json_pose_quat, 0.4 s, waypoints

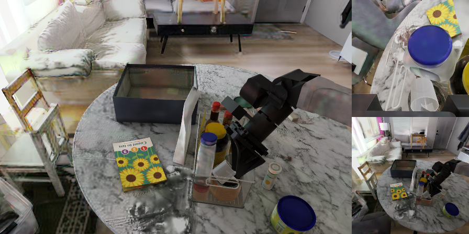R 475 71 112, 16 68 -71, 76 -55 -35, 31. Camera 286 447 585, 60 -51 -62, -63 -78 3
{"arm": {"position": [0.475, 0.071, 0.112], "rotation": [0.304, -0.850, -0.366, -0.225], "gripper": 0.031}}

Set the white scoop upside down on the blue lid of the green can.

{"arm": {"position": [0.479, 0.077, 0.104], "rotation": [0.304, -0.846, -0.374, -0.228]}}
